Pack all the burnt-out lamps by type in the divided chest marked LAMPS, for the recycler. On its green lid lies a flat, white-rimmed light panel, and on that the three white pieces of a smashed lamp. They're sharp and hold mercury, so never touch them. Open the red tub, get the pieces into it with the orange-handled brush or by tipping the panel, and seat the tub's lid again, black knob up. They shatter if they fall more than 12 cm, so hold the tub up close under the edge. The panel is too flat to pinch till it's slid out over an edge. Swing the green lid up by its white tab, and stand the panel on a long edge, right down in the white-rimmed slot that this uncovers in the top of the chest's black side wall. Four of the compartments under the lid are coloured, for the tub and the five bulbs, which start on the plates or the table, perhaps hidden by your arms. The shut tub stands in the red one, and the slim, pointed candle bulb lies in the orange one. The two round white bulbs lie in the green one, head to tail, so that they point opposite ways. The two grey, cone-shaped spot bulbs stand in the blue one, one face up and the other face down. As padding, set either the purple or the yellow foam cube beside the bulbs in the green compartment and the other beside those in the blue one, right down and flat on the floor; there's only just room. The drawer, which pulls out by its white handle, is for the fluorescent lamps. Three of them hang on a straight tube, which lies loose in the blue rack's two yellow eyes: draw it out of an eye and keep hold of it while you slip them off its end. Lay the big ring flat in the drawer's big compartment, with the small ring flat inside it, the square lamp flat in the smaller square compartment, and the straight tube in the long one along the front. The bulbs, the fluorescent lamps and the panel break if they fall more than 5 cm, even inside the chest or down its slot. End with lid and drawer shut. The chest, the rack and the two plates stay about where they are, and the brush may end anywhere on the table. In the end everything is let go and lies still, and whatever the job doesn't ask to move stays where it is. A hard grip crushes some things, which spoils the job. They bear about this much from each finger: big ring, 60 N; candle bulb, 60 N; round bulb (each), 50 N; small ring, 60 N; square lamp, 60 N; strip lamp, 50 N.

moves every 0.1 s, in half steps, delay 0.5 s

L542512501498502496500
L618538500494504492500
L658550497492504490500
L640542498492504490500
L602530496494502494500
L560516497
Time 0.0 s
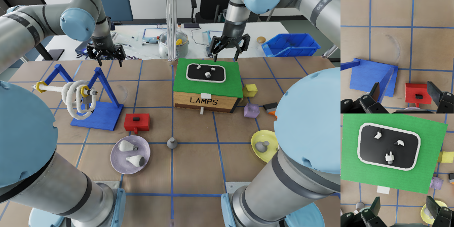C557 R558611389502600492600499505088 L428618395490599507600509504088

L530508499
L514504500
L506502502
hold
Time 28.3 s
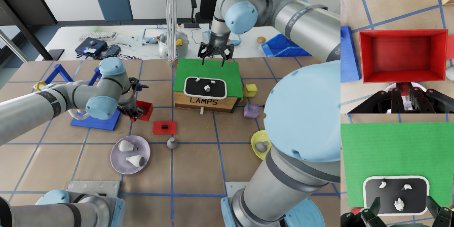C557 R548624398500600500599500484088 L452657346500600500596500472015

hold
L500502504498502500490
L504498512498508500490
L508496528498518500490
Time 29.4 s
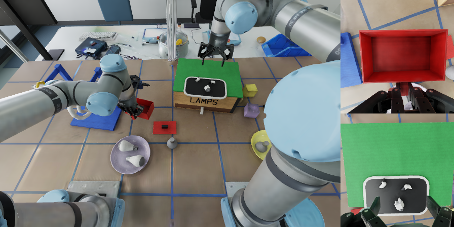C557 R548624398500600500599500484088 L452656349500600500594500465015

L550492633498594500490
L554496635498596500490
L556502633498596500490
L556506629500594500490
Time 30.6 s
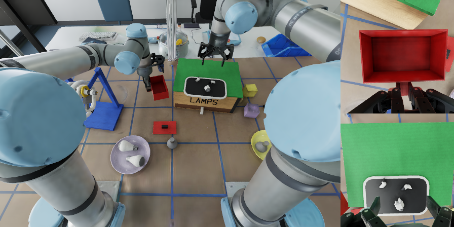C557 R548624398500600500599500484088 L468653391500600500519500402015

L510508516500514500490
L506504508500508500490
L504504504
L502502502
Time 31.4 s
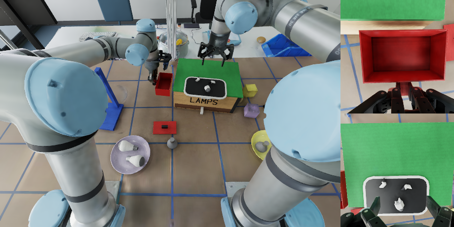C557 R548624398500600500599500484088 L475655403500600500484500401015

hold
hold
R500500500502498498500
R500502500504494496500
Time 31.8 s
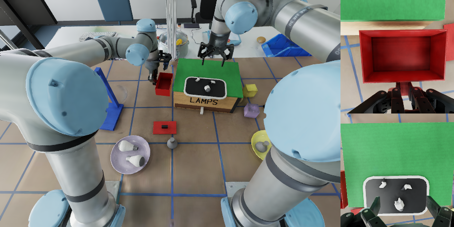C557 R548624398500600500599500484088 L475655404500600500484500401015

R498506500510486494500
R496508500516478488500
R496512500522468484500
R494512498528460478500
R494510496534452473500
R492508492537446467500
R492502484541442463500
R492496476545440457500
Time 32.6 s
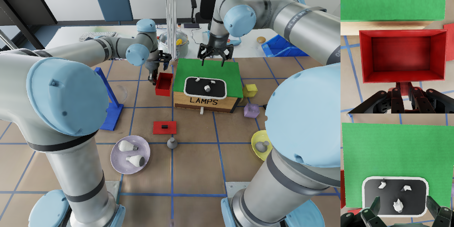C557 R548624398503600504599497489088 L475655404500600500483500401015

R493488466547440453500
R495480454547440449500
R499472440547442447500
R503464426547446445500
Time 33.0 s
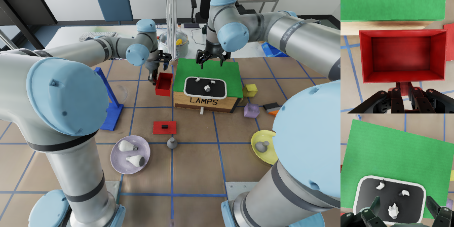C557 R547626398511598518599487507088 L475655404500600500484500401015

R508458412547450445500
R514454400545456445500
R520452388543462445500
R526450380541468447500
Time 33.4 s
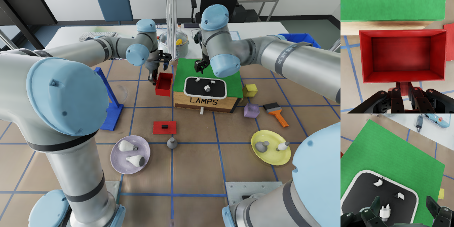C557 R547625394521589540590466527088 L475655404500600500484500401015

R532452375539474449500
R536454375535478453500
R538460379531484459500
R538464387527488464500
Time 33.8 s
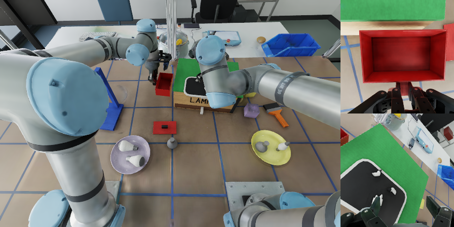C557 R547621386528575560575444535088 L475655404500600500484500401015

R536470399521490470500
R531478417518494476500
R523484438512496484500
R515490460508498490500
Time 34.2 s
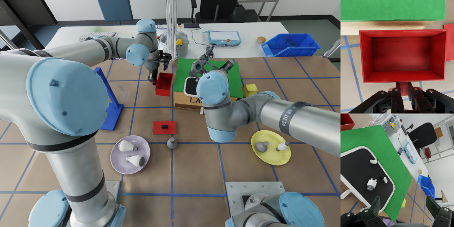C557 R550615372533557575556424533088 L475655404500600500484500401015

R510494478504498494500
R506498488
R502500496
hold
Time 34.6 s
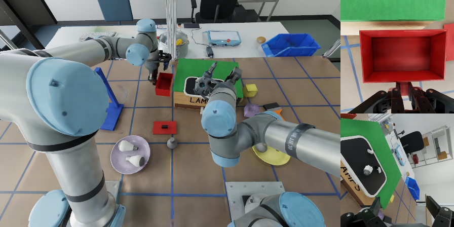C557 R554611359536543583542413526088 L475655404500600500484500401015

hold
hold
hold
R496508506
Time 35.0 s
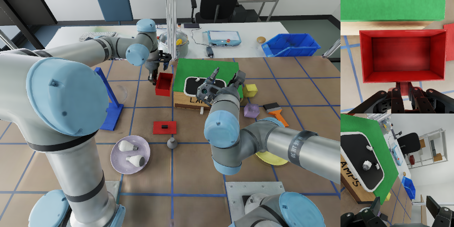C557 R556609354537539584538411524088 L475655404500600500484500401015

R494514514502498498500
R490524522502494498500
R487532530504492496500
R483542536504488494500
R481552542506486492500
R479558544508484490500
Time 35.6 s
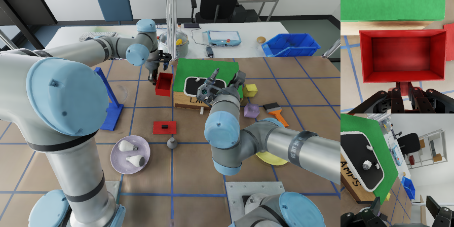C557 R556610354537538585538411524088 L475655404500600500484500401015

R481566544510484488500
R481570542510482488500
R485574538512482486500
R487576532512482484500
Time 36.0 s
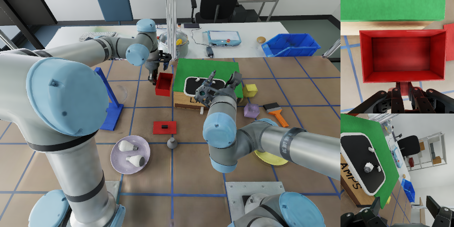C557 R555613358535537586536410524088 L475655404500600500484500401015

R488576526514482482500
R492576516514482482500
R496574508516482480500
R498570500516482480500
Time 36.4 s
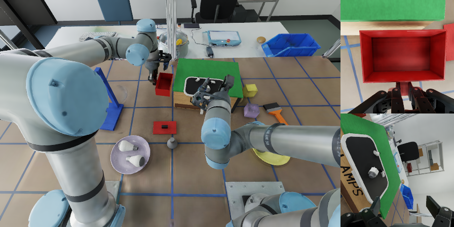C557 R552621363531532590530407523088 L475655404500600500484500401015

R500564492516484480500
R502558486516486480500
R504552480516486480500
R506544476514488482500
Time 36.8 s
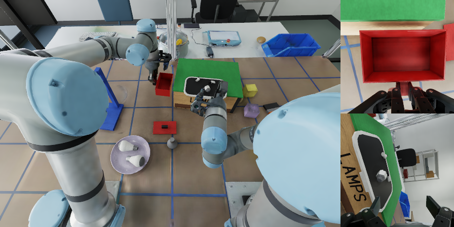C557 R551630367526525593521404520088 L475655404500600500484500401015

R506538474514490484500
R506532476512492486500
R504524480510494488500
R504518484506496492500
